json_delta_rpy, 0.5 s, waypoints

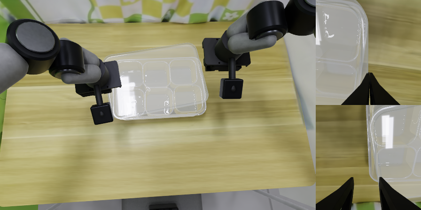R 449 -112 152, -1 0 -100, 3 100 0, 33. L 412 183 113, 0 0 -100, -15 99 0, 0. Camera 254 71 623, 20 -6 -98, -5 -100 5

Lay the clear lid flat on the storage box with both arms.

{"right": {"position": {"x": 2.1, "y": 1.9, "z": 0.0}, "rotation": {"roll": 0.5, "pitch": 0.0, "yaw": 2.7}, "grip": 0.36}, "left": {"position": {"x": 3.4, "y": -12.2, "z": -2.0}, "rotation": {"roll": -0.1, "pitch": 0.2, "yaw": -6.6}}}
